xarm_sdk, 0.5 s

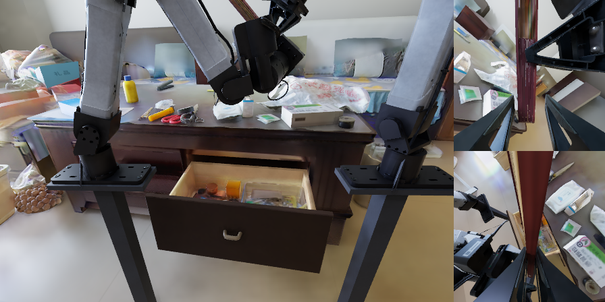R 242 -70 800, 8 54 -83, 86 -46 -21, 16. L 211 -102 750, 93 -34 12, -31 -58 76, 48. Camera -408 1 801, 89 7 -45, 6 -100 -3
right.set_servo_cartesian([242.1, -70.1, 800.5, -165.7, -30.6, 54.5])
right.set_gripper_position(135)
left.set_servo_cartesian([211.3, -102.2, 750.4, 80.9, -40.1, 75.7])
left.set_gripper_position(418)

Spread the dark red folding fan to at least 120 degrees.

right.set_servo_cartesian([242.1, -69.4, 800.7, -165.6, -30.6, 54.6])
right.set_gripper_position(0)
left.set_servo_cartesian([216.3, -106.7, 742.7, 82.0, -40.9, 73.6])
left.set_gripper_position(420)
